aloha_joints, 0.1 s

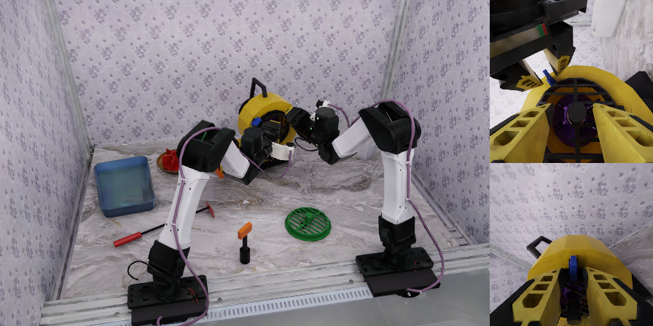R joints 20 104 49 55 3 52, 492 -132 222, 95 30 1, 19 -59 -79, 26. L joints -42 125 67 57 -3 90, 461 -75 176, 79 -61 0, 1 1 -100, 52. Camera -735 226 941, 80 -13 -58, -16 -99 0
[-0.736, 2.176, 1.176, 1.002, -0.044, 1.577, 0.56, 0.345, 1.820, 0.862, 0.967, 0.044, 0.903, 0.28]

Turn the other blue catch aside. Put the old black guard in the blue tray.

[-0.733, 2.177, 1.176, 0.991, -0.049, 1.564, 0.51, 0.345, 1.820, 0.862, 0.967, 0.044, 0.903, 0.25]
